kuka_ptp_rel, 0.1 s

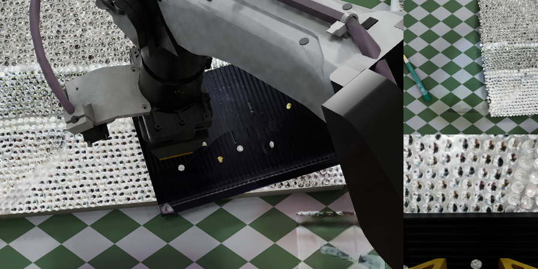R joints 41 121 91 -58 -8 -66, 289 55 49, -8 13 -99, 96 29 -4, 28. L joints 14 76 97 -84 6 11, 267 278 318, 46 2 -89, 2 -100 -1, 94. Camera 8 5 718, 38 1 -93, 0 -100 -1

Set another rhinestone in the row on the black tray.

R: PTP_REL {A1 -0.12, A2 -2.06, A3 -1.69, A4 -0.60, A5 -0.20, A6 -1.55}
R: GRIP(30.0)
